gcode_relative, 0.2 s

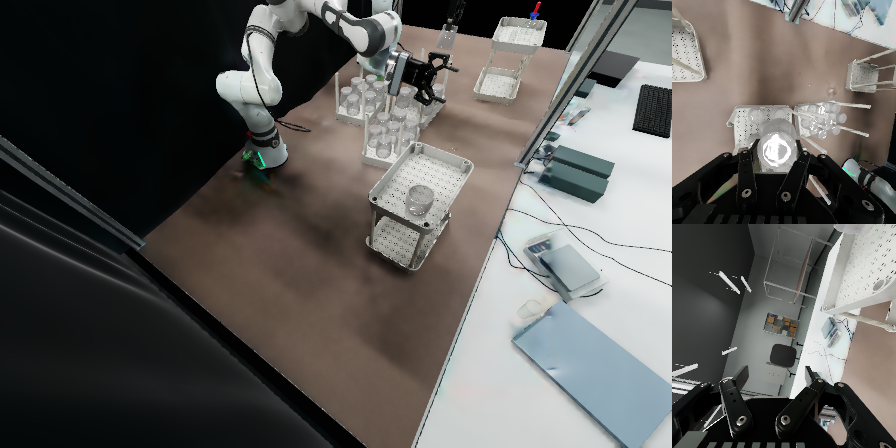R 664 -273 393, 99 -13 -6, -10 -25 -96, 88. L 488 201 373, 1 -36 -93, -1 -93 36, 60. Camera 854 -1148 861, -37 44 -82, 83 56 -7

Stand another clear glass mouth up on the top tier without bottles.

T1 G91 G1 X-12.4 Y55.5 Z2.1 A6.7 B-2.3 C5.4 S88.2
T2 G91 G1 X38.0 Y-43.8 Z6.8 A-13.3 B0.0 C0.2 S19.9
